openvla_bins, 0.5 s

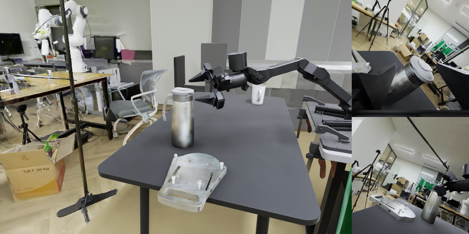R 72 -105 856, -97 22 -6, -22 -84 50, 86. Camera 426, -1 -94 -33

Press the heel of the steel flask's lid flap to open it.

120 141 130 186 113 139 255
